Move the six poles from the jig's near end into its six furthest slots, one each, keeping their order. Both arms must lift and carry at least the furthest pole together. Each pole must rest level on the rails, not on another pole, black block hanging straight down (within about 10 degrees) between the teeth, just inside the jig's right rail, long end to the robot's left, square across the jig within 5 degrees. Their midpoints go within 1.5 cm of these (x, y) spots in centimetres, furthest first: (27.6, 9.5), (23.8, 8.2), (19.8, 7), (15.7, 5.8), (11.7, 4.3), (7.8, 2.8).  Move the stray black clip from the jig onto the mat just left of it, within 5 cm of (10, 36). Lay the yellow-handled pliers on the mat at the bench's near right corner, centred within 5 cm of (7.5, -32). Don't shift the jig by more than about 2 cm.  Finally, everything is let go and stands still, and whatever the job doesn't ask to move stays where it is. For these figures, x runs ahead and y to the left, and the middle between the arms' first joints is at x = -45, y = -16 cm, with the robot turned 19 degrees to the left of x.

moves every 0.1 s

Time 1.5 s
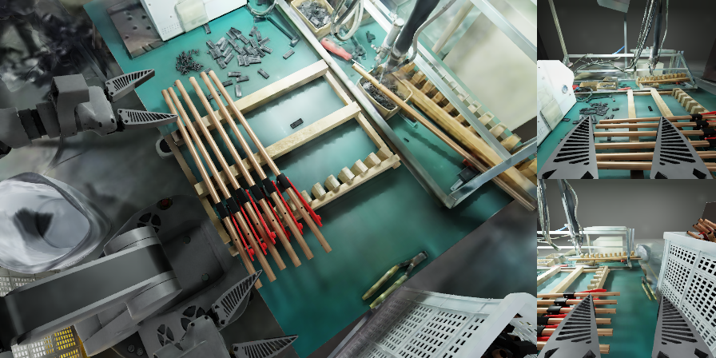C573 R503665239581536546549501413119e354614177 L441663350582536545548502412119e298613273

R507503501499500501495 L508502501499501502495
R513505503499500502495 L516503501498502503495
R524507506497499504490 L527503502497504507490
R532509509496498506490 L534504503496506510490
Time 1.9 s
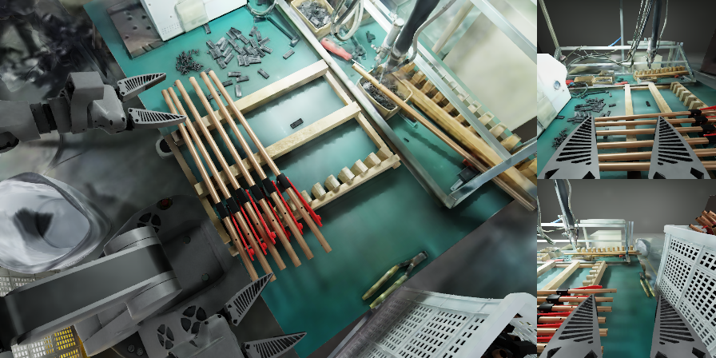C573 R509669238579542545549500413108e361625178 L447667350580545541545502411108e304625280

R530504512497498505490 L533499503497506508490
R531503513497498506490 L533496503497506507490e559569560
R533506512496498508490 L533497504497507508490
R534504513495498507490 L531497505499507504490
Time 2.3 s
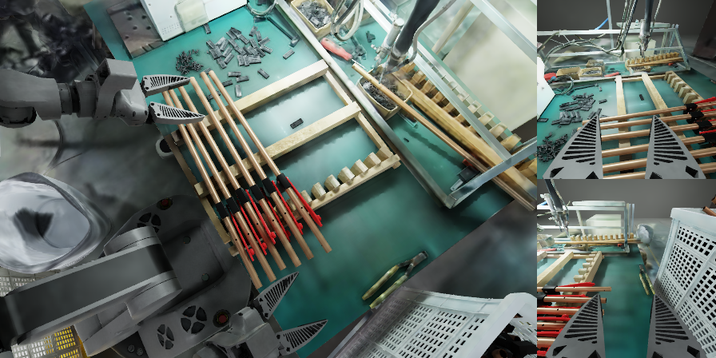C573 R521674241572554543551500414091e384649183 L458669351577556531537502407092e322648300

R522497511498498503490e556530510 L520495505500504502490
R510495506500499500490 L507497502499501504490e498482573
R516504504497499504490 L514503500496503510490e517473610
R526512506495498508490 L522506506495504516490e534454645
